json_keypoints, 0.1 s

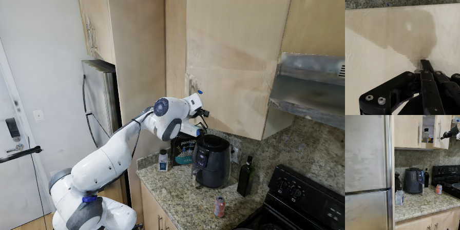R 521 -65 680, 91 19 -36, -20 98 0, 0. Camera -156 -664 1048, 57 72 -40, 79 -62 0
{"arm": {"points": [411.4, -87.5, 723.8, 522.9, -75.1, 680.2, 518.9, -55.4, 680.2]}}

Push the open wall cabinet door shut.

{"arm": {"points": [449.5, -63.1, 720.8, 561.2, -61.6, 675.8, 559.0, -41.3, 675.8]}}
